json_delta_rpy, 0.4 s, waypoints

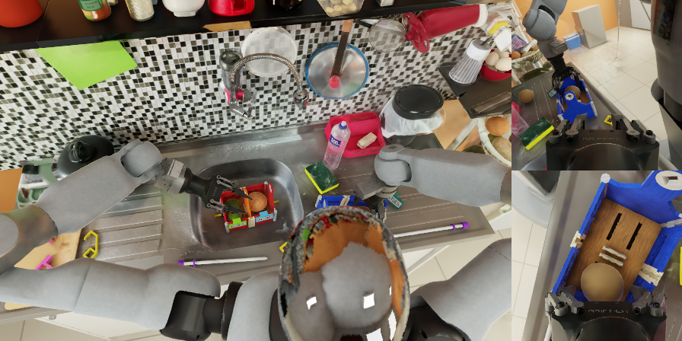R 394 -216 150, 0 0 -100, 85 52 1, 85. L 289 154 341, -2 -87 -49, -95 17 -26, 39. Camera -108 80 1127, 54 7 -84, 12 -99 0

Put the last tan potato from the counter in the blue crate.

{"right": {"position": {"x": -0.6, "y": -10.0, "z": 52.0}, "rotation": {"roll": -1.0, "pitch": -1.2, "yaw": 2.8}, "grip": 0.85}, "left": {"position": {"x": 0.0, "y": -0.3, "z": 0.1}, "rotation": {"roll": -0.1, "pitch": 0.0, "yaw": 0.0}}}
